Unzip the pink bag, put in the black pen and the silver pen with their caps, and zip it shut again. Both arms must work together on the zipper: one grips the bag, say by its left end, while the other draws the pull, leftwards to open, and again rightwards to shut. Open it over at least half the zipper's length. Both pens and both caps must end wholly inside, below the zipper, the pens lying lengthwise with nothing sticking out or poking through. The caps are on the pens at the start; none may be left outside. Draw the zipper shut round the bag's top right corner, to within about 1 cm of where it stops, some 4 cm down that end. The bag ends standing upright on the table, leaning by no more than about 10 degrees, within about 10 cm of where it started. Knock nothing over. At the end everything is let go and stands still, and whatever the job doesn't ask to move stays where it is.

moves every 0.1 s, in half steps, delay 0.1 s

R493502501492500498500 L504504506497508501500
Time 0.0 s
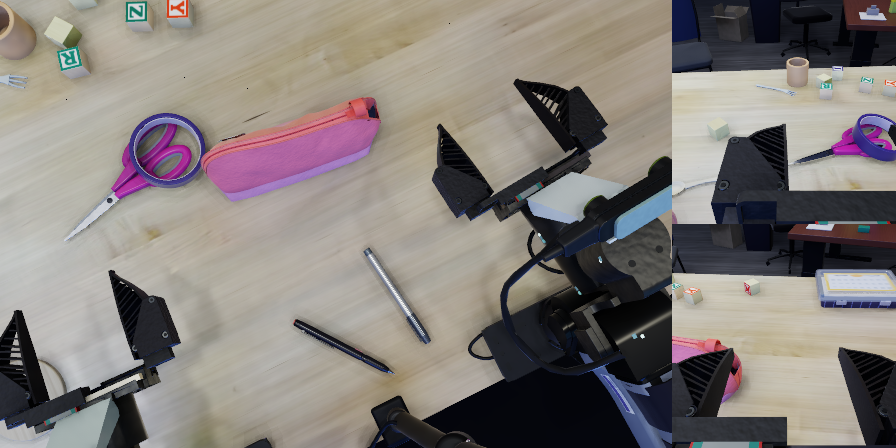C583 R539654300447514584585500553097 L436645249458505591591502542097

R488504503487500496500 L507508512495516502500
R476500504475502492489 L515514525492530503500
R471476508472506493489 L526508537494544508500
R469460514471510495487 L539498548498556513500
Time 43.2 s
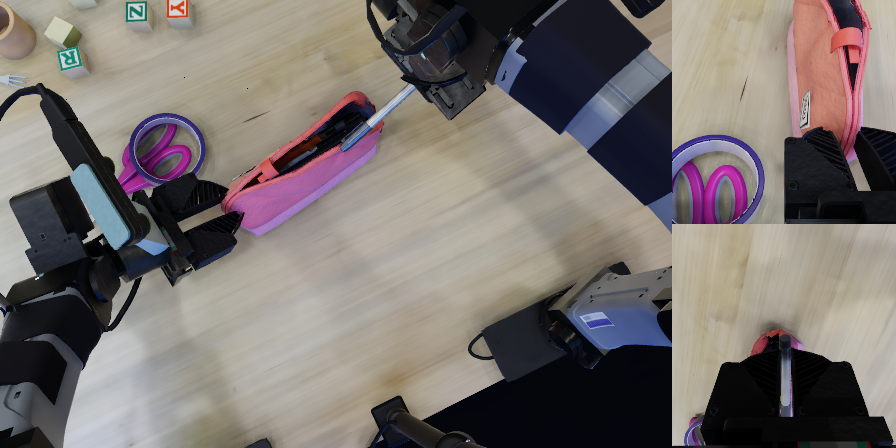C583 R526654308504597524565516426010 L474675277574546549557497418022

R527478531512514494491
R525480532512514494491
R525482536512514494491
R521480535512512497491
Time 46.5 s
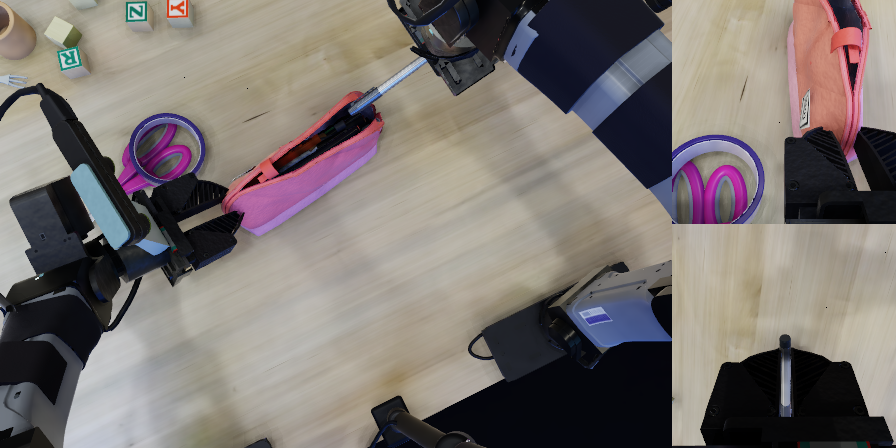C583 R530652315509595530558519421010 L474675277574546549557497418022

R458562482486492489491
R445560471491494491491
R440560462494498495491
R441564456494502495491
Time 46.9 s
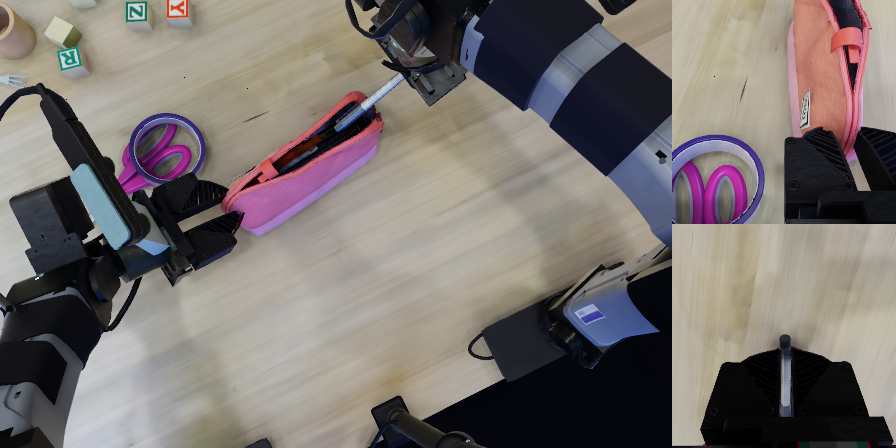C583 R525657313511596526562514423010 L474675277574546549557497418022

R445568453495504493491
R448566455495506493491
R454562458495506493491
R467552466495506493491
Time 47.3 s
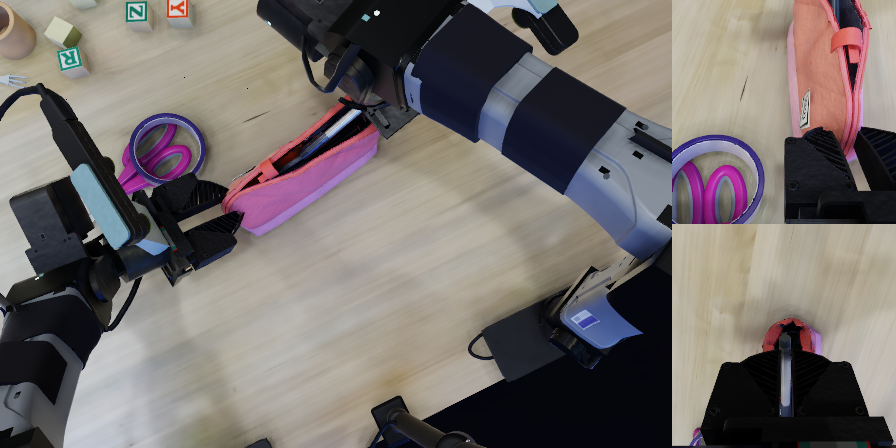C583 R514663306509596526563515424010 L474675277574546549557497418022

R475544470495506491491
R480538473494504490491
R480536473494504490491
R483530476495502491491
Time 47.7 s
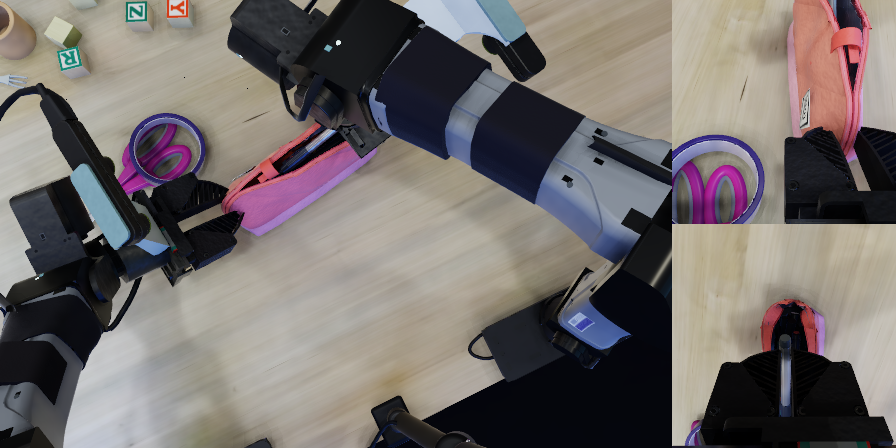C583 R509666303509596526562515423010 L474675277574546549557497418022

R484524479495502491491
R483520481497502492491
R483520481495502491491
R485520480495502491491
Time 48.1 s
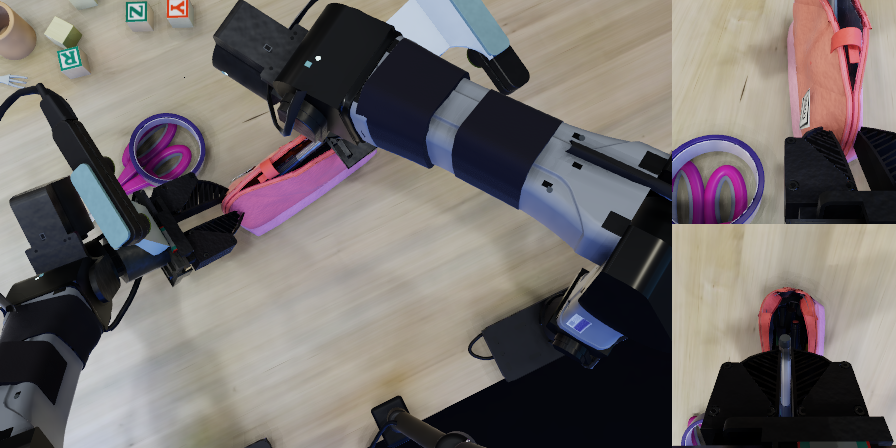C583 R506668300509596526561515422010 L474675277574546549557497418022

R491520482495502491491
R497520483494500488491
R500520487494500488491
R502520487494500488491
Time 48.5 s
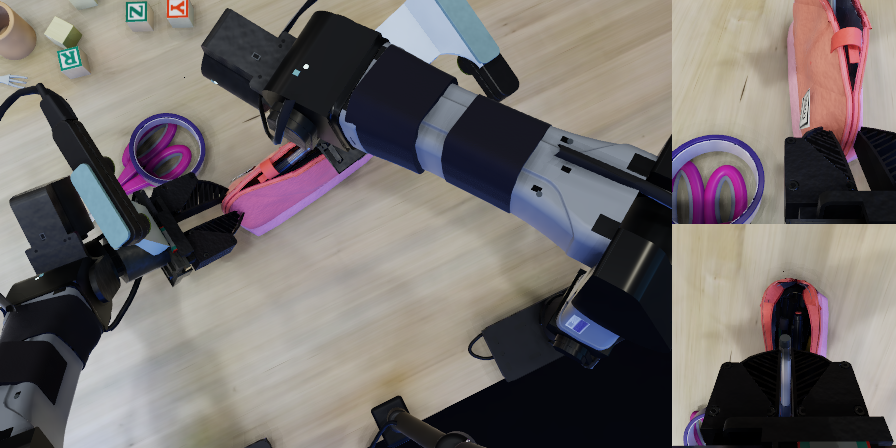C583 R504668299509596526561516422010 L474675277574546549557497418022

R504520487494500488491
R506520487494500488491
R506520487494500488491
R506516487494500488491
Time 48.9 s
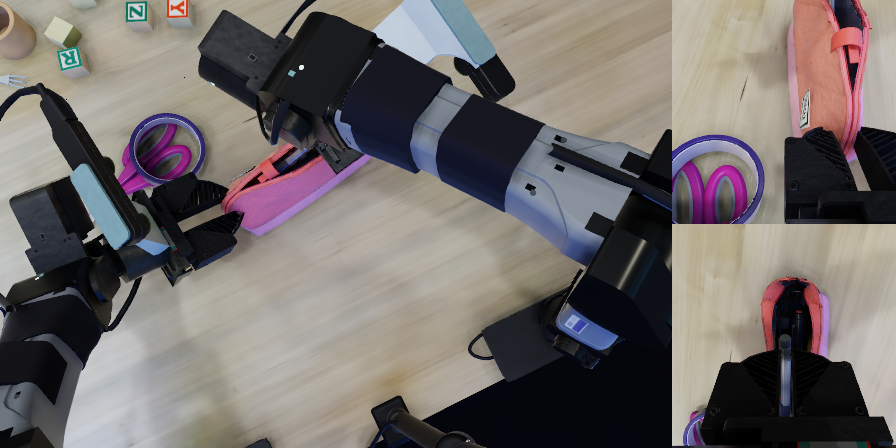C583 R503668299509596526561515422010 L474675277574546549557497418022

R509508491495500491491
R510500494
R508498497
R507498499
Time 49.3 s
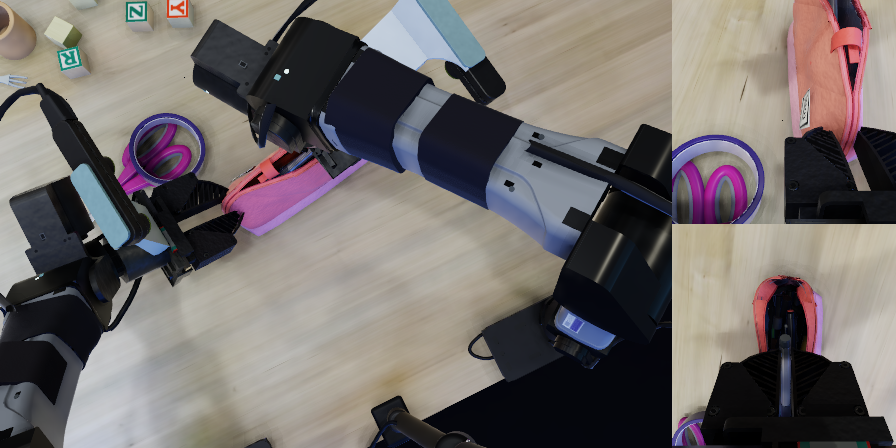C583 R504671298513596524561511422010 L474675277574546549557497418022

hold
hold
hold
R502500501500500500514
R502500501500500500507
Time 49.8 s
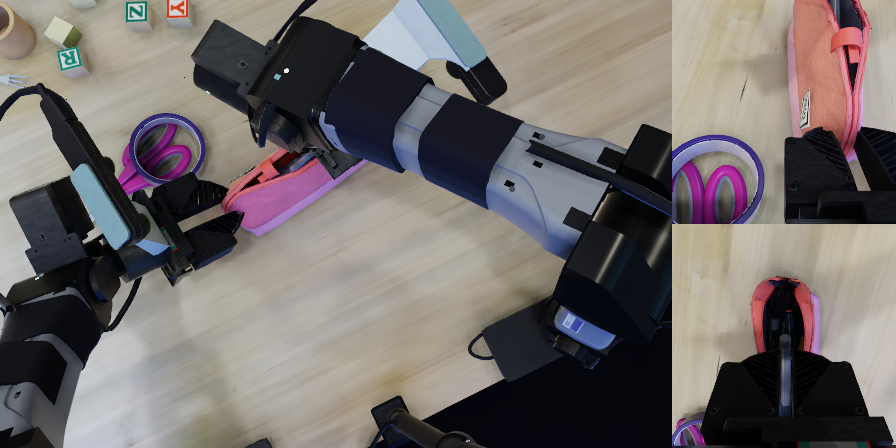C583 R504670297513596523561511422011 L474675277574546549557497418022

R502500501500500500505
hold
hold
hold
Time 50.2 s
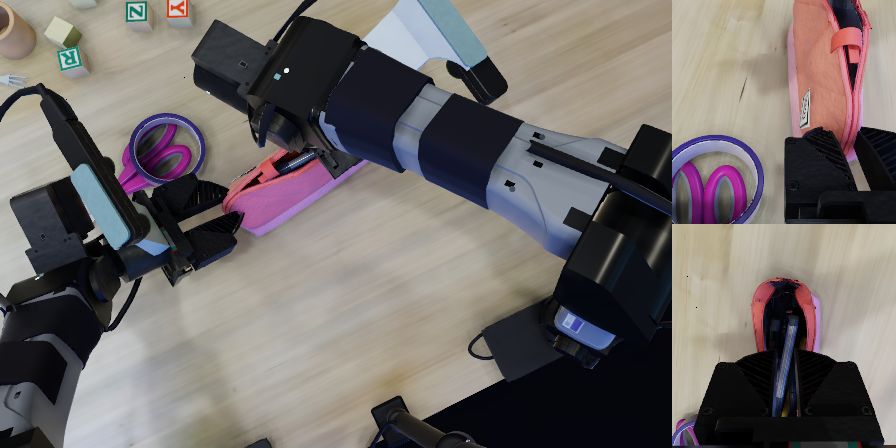C583 R504670298514596524561510422017 L474675277574546549556497418022

hold
R498482499501500503500
R498464499
R496436498505494504500
R495416497505488507500
R494428495503472504500
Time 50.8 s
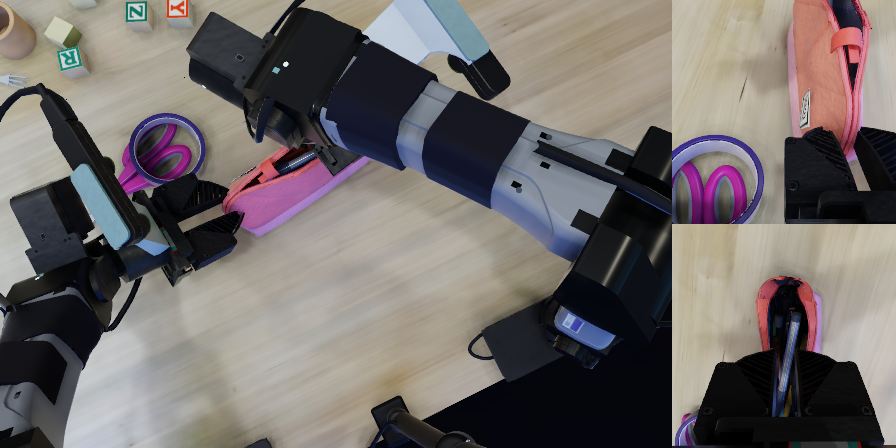C583 R504666298513596524562511422017 L474675277574546549556497418022

R490440489502458501500
R484454483501448498505
R477464482501444498505
R471468486502442501512
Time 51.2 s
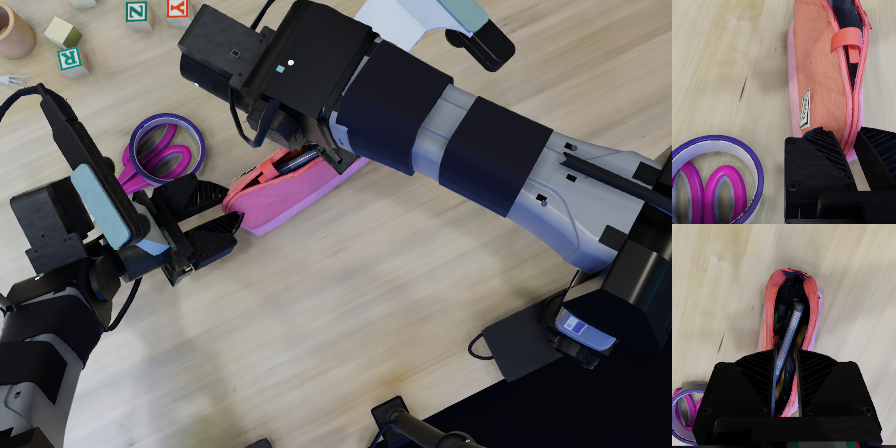C583 R503661297510596525572510431019 L474675277574546549556497418022

R469466487504440502510
R463468489505440504506
R459470489504440506500
R456474490503440508500
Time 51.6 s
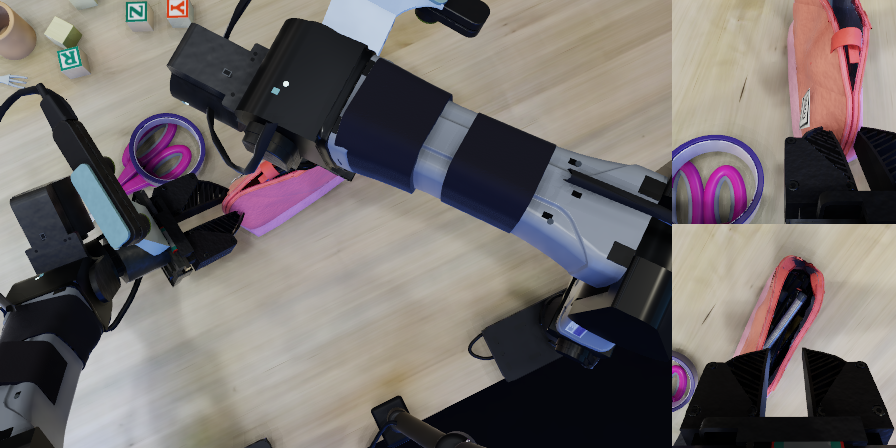C583 R501659293508596525588505453031 L474675277574546549556497418022

R453476491502440510500
R451478487502438510500
R448480484499438511500
R447482481499438511500
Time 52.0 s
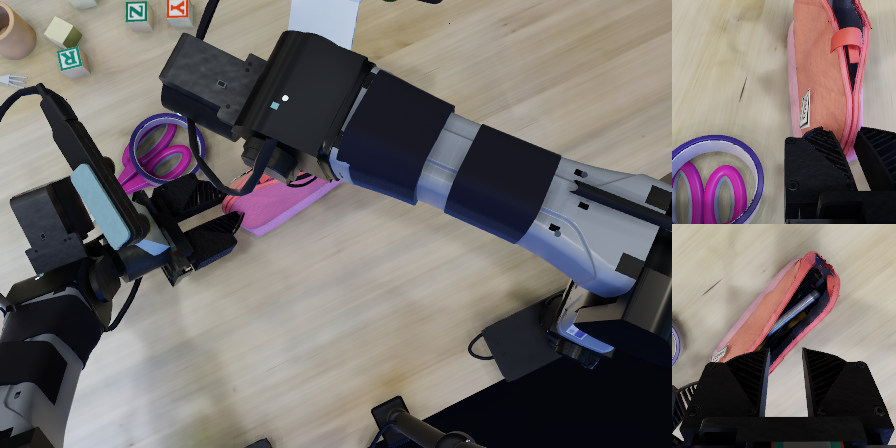C583 R498658291504596526598501482031 L474675277574546549556497418022

R445484480499438511500
R445484480499438511500
R445484480498438513500
R445486480498438513500
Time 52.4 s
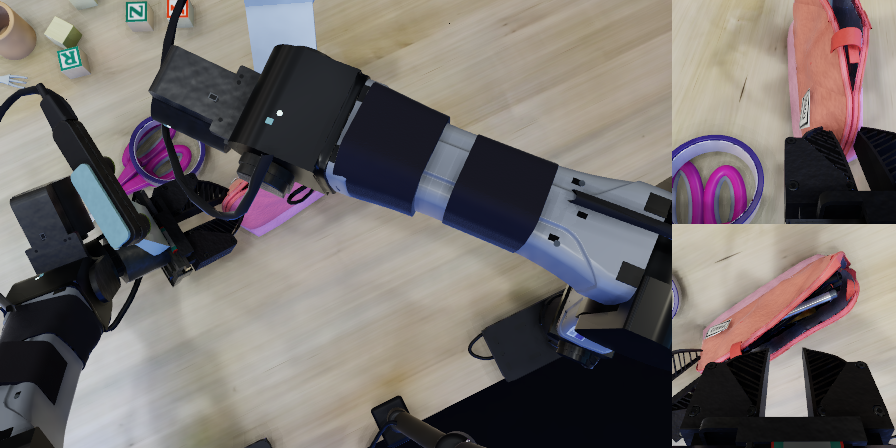C583 R494658288500597524599498510031 L474675277574546549556497418022

R445486480498442513500
R451486483500452513500
R452486484499458515500
R453488486499460515500
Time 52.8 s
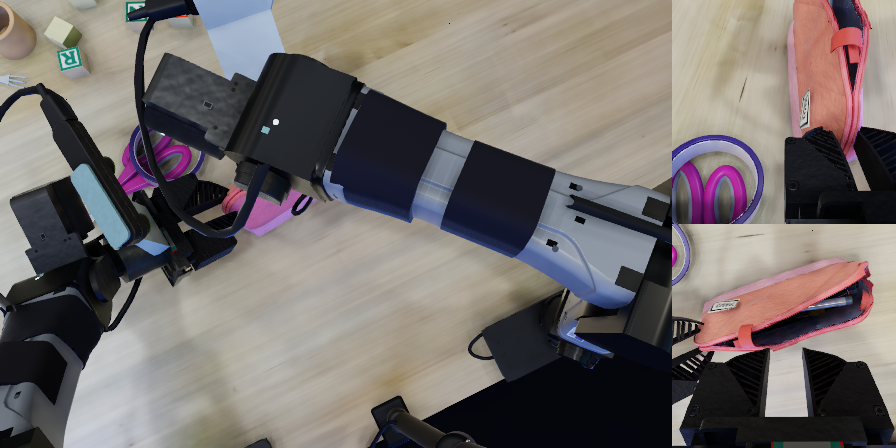C583 R492658286497598521594496534031 L474675277574546549556497418022

R453490486499460515500
R455490487499468515500
R458492486499468515500
R460494487499470515500
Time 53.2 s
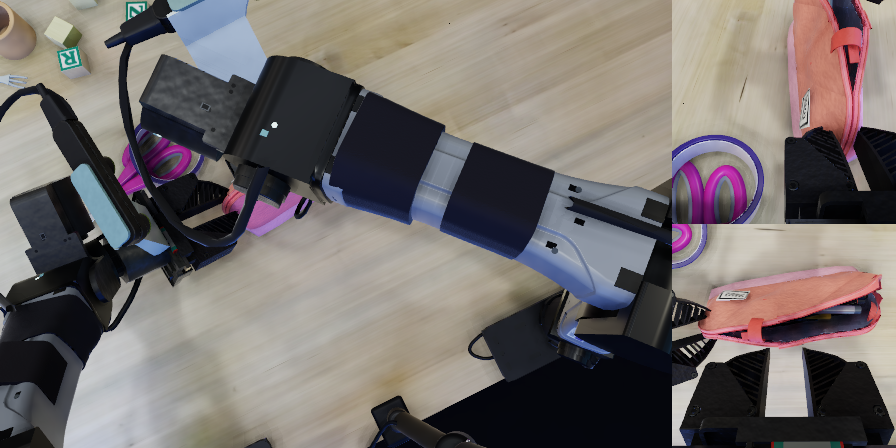C583 R490659285494598519588496548031 L474675277574546549556497418022

R460494490499476515500
R464494492499482515500
R466492492499488515500
R468492493499492515500
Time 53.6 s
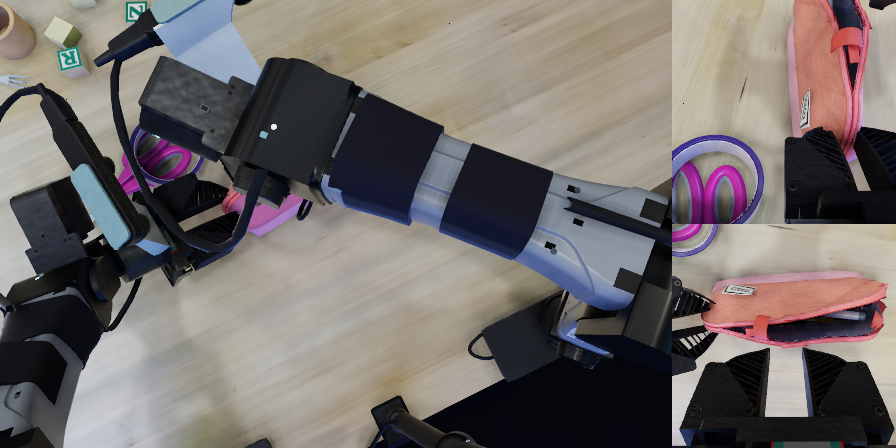C583 R489659284493598518583496555031 L474675277574546549556497418022

R468492493499494515500
R468492493498494517500
R471492495499494515500
R479492499501496512500
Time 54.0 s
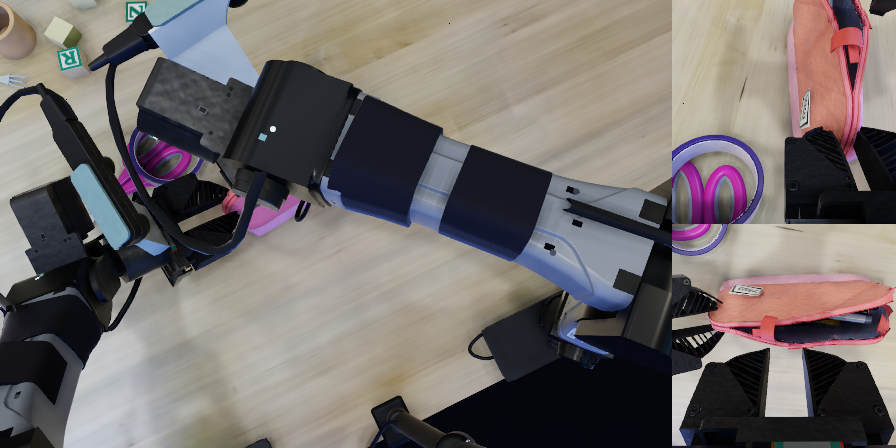C583 R488659284491598517582497557031 L474675277574546549556497418022

R487488500502498510500
R493488501501500507500
R497492501
hold
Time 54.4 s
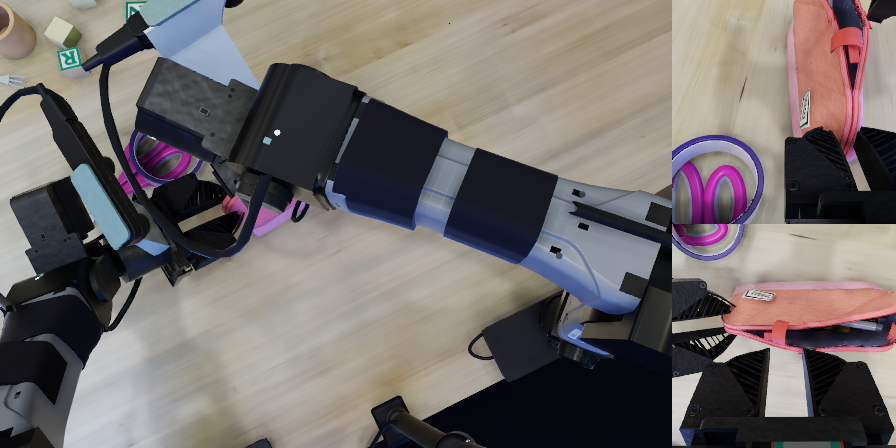C583 R485658283486598517581501559031 L474675277574546549556497418022

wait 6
R497514501
R490524502
R490526502
R489530504
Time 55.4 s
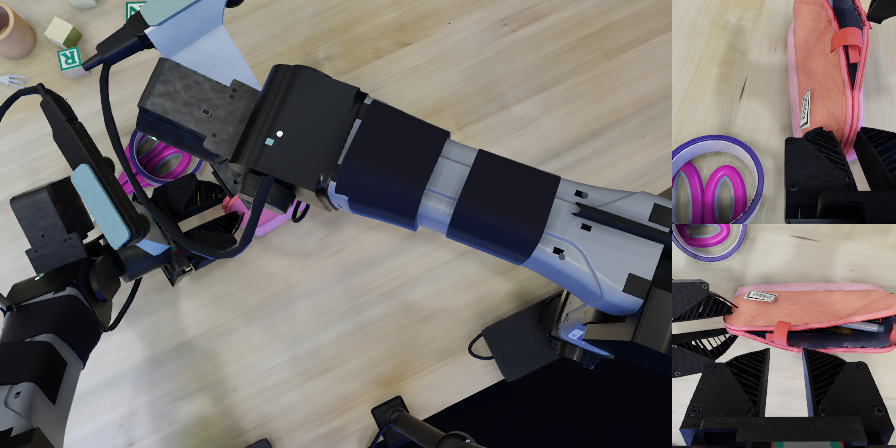C583 R485659284485597517581502559031 L474675277574546549556497418022

R489534504
R489536504
R488536503
R489534504
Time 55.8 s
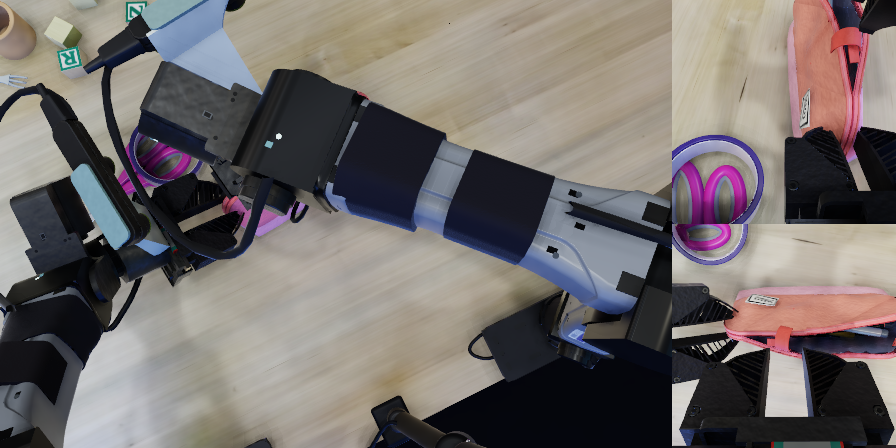C583 R484660284484597518581503559031 L474675277574546549556497418022

R491538505
R491542505499502493500
R494544504499502493500
R494538504498502495500
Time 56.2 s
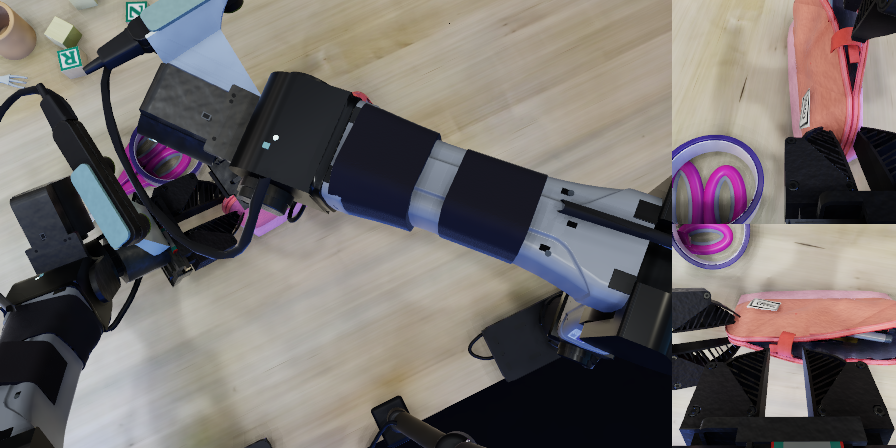C583 R483662284483597518581503559031 L474675277574546549556497418022

R496532503
R496526503
R496526503
R499526502498502495500
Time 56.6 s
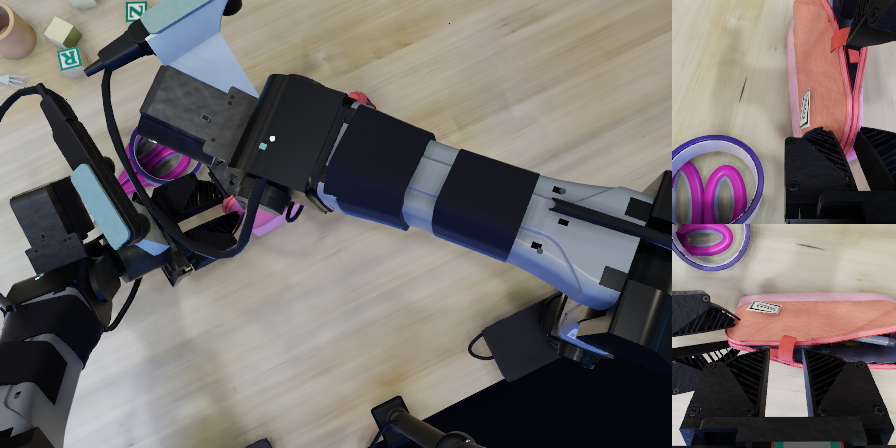C583 R482663284483597518581503559031 L474675277574546549556497418022

R499526502499502493500
R500524500
R502516501
R500504500
